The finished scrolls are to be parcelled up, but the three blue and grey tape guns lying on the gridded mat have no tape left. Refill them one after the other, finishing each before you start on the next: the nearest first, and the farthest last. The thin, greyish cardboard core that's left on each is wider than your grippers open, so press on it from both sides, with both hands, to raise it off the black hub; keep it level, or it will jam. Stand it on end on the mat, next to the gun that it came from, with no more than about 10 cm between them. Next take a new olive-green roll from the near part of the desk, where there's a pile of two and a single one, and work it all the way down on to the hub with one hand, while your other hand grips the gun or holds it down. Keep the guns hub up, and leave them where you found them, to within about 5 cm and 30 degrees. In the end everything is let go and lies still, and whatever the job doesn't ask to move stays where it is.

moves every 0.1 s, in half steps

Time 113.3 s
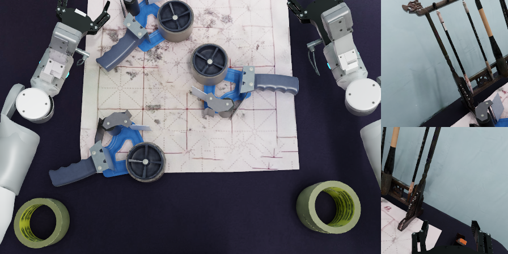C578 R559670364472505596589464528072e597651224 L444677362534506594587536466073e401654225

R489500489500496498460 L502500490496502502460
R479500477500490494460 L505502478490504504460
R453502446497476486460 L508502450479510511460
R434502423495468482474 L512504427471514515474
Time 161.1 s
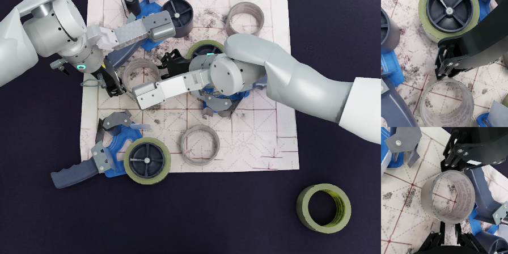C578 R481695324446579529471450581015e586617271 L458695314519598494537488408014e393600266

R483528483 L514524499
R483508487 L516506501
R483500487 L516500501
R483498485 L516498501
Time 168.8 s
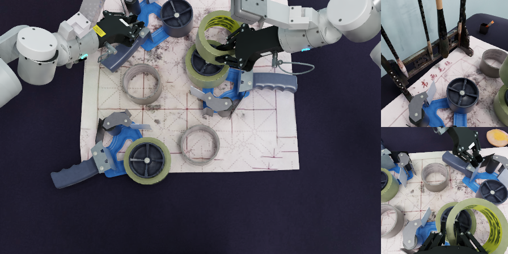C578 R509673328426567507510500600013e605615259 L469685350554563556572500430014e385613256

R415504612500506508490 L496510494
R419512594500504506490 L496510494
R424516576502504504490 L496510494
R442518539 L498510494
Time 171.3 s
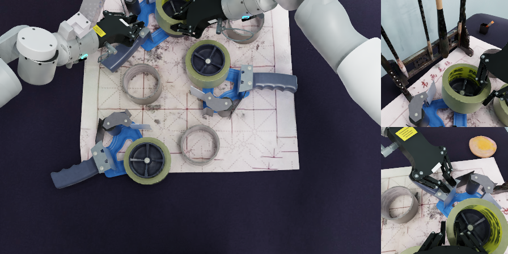C578 R488682348427568510514500599013e577619274 L469685350554563556572500430014e385613256

R492508500499498488490 L496510494
R496502500 L496510494
L496510494
L498510494
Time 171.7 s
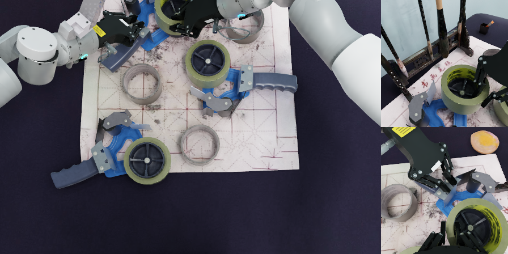C578 R487683348430570510513500599013e575618275 L469685350554563556572500430014e385613256

L498510494
L496510494
L496510494
L496510494
L498510494
R498508498500500492490 L498510494
R496518500497500484490 L496510494
R496522500499500486490 L496510494
R498524500500500492490 L496510494
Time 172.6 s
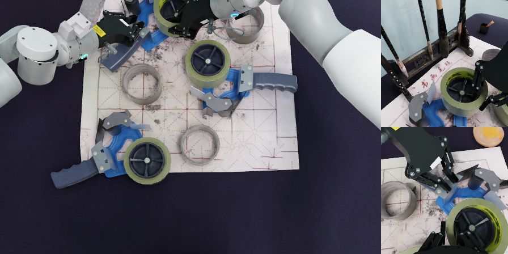C578 R487686348435576509513500599013e572617276 L469685350554563556572500430014e385613256

R500518500500500498514 L496510494
R500510500500500500511 L498510494
R502504500500500500509 L498510494
R504504500 L496510494
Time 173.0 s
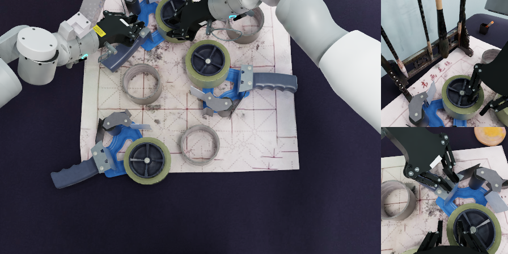C578 R486687348436576509513499599023e571618276 L469685350554563556572500430014e385613256

R504504500 L496510494
R504504500 L496510494
R501502482 L496510494
R498500464 L496510494
R499502472 L496510494
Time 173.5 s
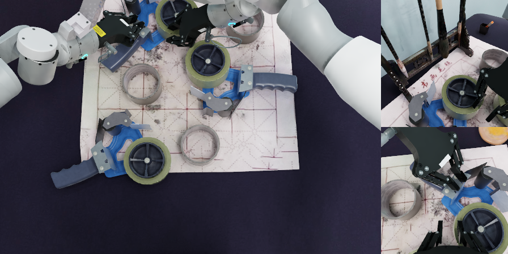C578 R486688343436576509513499599023e574618275 L469685350554563556572500430014e385613256

R502508490 L496510494
R502516500 L496510494
R500524500 L496510494
R500518500 L496510494
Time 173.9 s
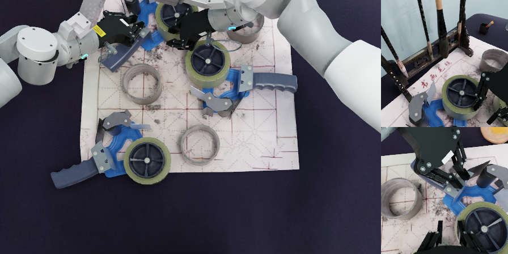C578 R486690343435576509513499599023e575619275 L469685350554563556572500430014e385613256

R500512498 L496510494
R502512498 L496510494
R504512498 L496510494
R504512496 L496510494
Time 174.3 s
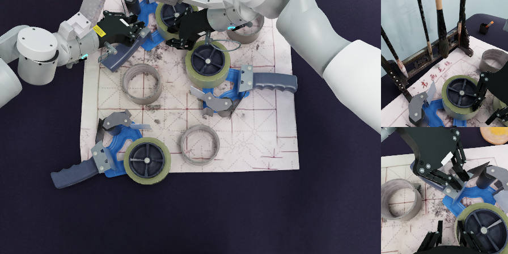C578 R485690343435575509513499599023e575619275 L469685350554563556572500430014e385612256

R504512496 L496510494
R504512496 L496510494
R504512496 L496510494
R504496496 L496494494
R504478496 L496478494
R515446489498500498540 L483444489498498502540
R525420483500500500540 L473414487502498500540
